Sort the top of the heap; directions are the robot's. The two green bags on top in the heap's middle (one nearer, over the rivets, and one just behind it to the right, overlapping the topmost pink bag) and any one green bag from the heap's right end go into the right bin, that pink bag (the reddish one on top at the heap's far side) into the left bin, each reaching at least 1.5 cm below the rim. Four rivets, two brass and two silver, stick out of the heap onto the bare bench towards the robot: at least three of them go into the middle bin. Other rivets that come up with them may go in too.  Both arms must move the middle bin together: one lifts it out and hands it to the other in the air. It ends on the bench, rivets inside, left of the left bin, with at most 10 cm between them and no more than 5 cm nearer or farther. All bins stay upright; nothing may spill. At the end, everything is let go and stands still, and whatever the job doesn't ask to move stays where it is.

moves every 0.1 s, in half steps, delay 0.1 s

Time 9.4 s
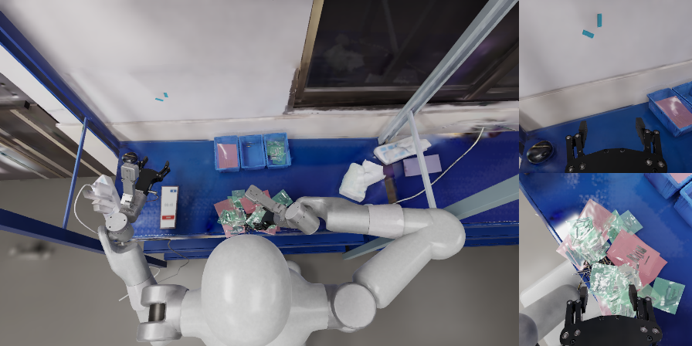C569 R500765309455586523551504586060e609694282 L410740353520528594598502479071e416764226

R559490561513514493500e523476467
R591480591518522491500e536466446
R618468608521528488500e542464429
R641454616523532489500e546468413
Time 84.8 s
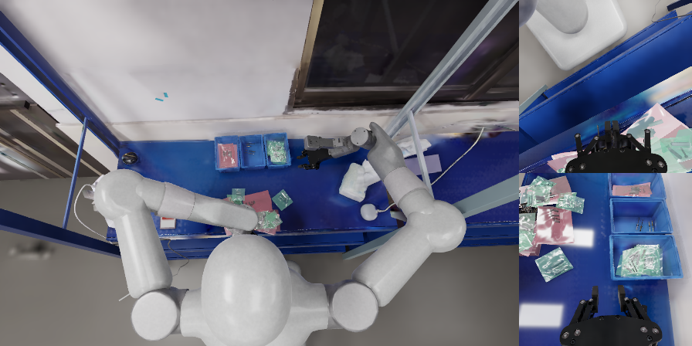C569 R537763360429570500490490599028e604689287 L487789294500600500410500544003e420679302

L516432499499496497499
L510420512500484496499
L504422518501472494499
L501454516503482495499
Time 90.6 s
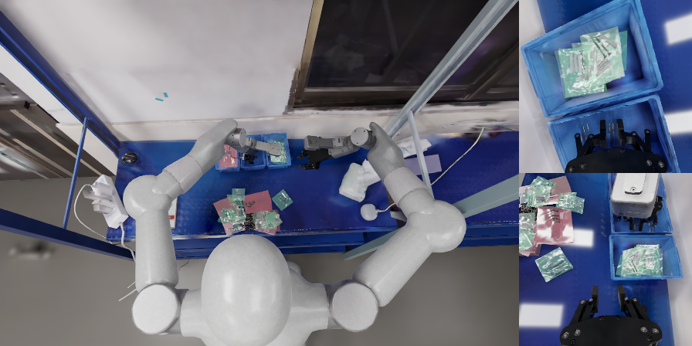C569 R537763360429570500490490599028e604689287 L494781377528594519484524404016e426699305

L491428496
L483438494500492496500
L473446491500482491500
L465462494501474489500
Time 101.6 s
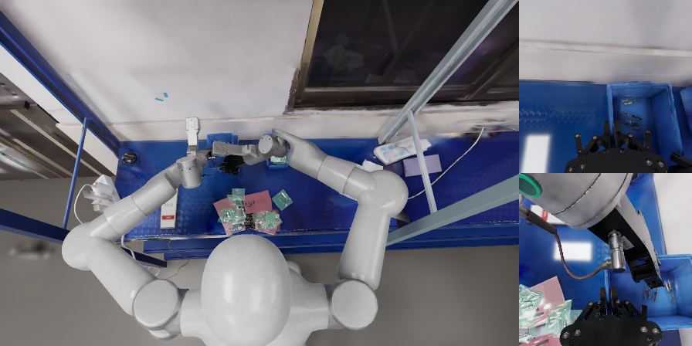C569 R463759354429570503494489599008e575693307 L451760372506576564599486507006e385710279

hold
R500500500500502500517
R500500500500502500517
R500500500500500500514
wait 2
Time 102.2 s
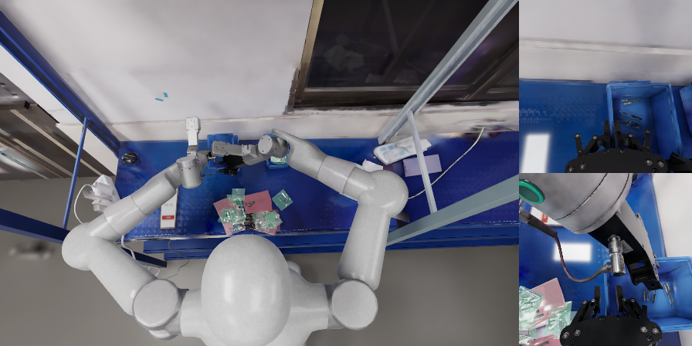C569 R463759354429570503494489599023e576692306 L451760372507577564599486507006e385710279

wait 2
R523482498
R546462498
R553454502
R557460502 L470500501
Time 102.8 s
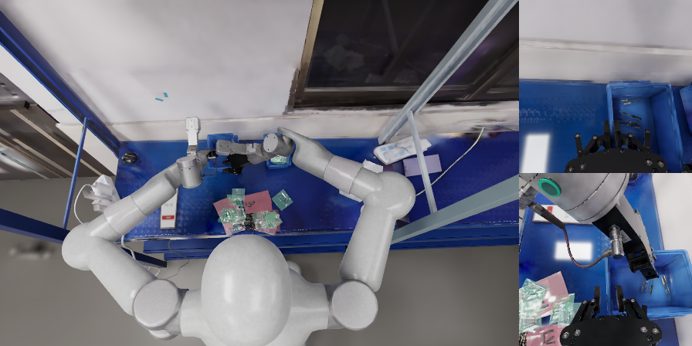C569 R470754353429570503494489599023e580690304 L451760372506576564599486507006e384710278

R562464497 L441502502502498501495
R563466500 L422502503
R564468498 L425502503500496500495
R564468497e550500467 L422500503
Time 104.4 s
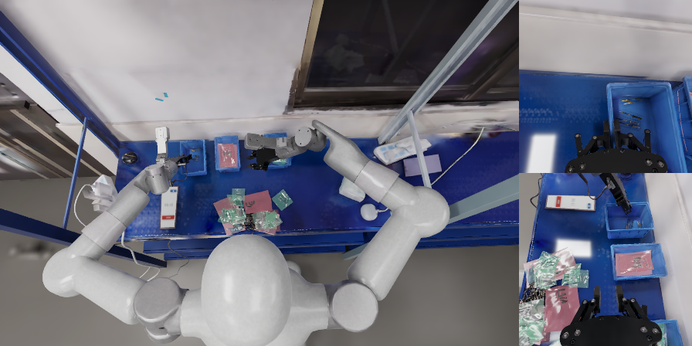C569 R490744352429570504494489599023e595687295 L421776373505576565599486509006e376712264

L499514502
L500516500
L498516499
L498512499
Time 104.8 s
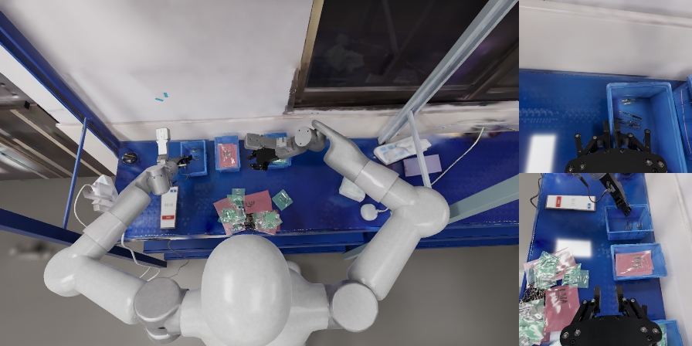C569 R490744352429570503494489599023e595687295 L421778373505576565599486509006e377712264

L498506499
L498506499
L498506499
L498506499
L499504497
L499504497
L499504497
L499504497
L499504497
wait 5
L499504497497498501519
L499504497497498501519
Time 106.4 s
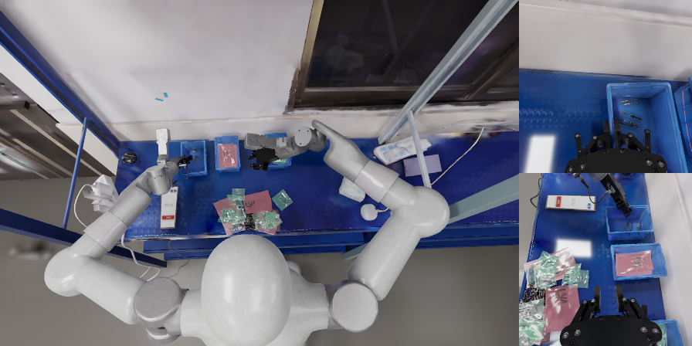C569 R490744352429570503494489599023e595687295 L421779373505576565598486510008e377713264

L500500500500500500516
L502492505503500499505
L500494504
L499496502
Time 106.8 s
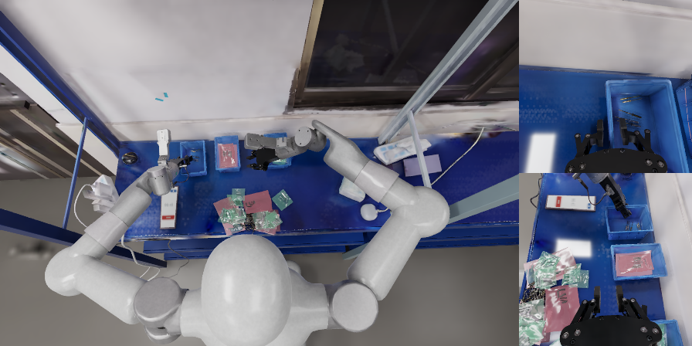C569 R490744352429570503494489599023e595687295 L421780373505576565598486510024e376712263

L499496502
L499464479
L497432456
L496414446
L496416446
L497448470
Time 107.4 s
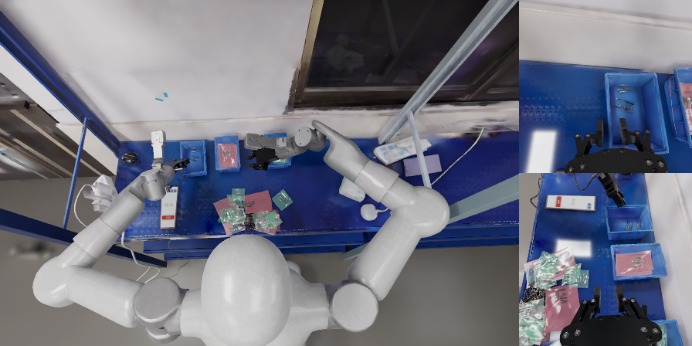C569 R490744352429570503494489599023e595687295 L420766363504577564598486510024e373708257

L499480493
hold
hold
hold
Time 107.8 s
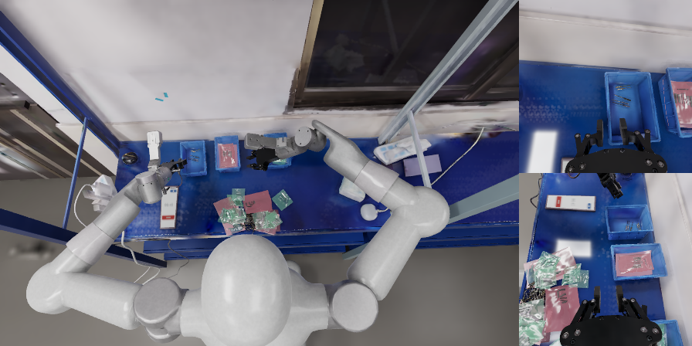C569 R490744352429570503494489599023e595687295 L420763362504576565598486510024e372705254

hold
hold
hold
hold
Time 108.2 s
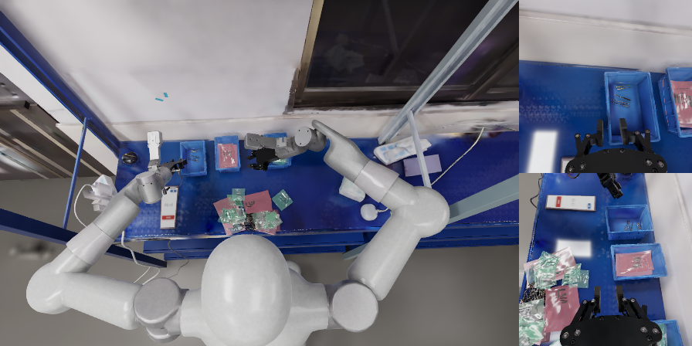C569 R490744352429570503494489599023e595687295 L420763362504576565598486510024e372705254

hold
hold
hold
hold
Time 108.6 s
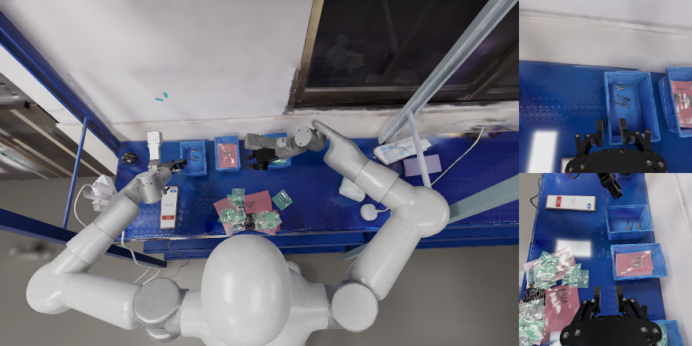C569 R490744352429570503494489599023e595687295 L420763362504576565598486510024e372705254

hold
hold
hold
hold
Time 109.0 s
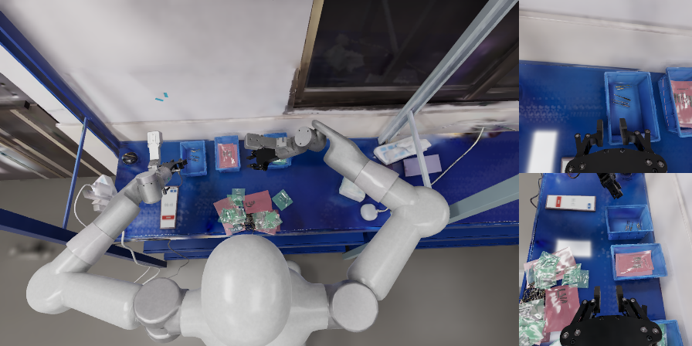C569 R490744352429570503494489599023e595687295 L420763362504576565598486510024e372705254

done
